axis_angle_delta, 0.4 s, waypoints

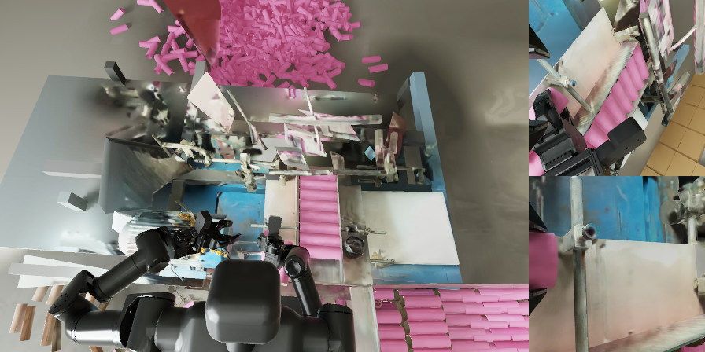R 332 -55 307, 47 5 -88, -3 -100 -7, 49. L 320 84 455, 40 -77 -50, -77 -58 28, 58. Camera 80 -42 1576, 39 2 -92, 7 -100 1

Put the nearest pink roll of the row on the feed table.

right position: 0.2 -0.1 -0.5; rotation: -0.91 -0.37 -0.19 0.2; gripper: 3.6
left position: 0.0 0.0 0.0; rotation: 0.37 -0.90 0.24 0.2; gripper: 5.8
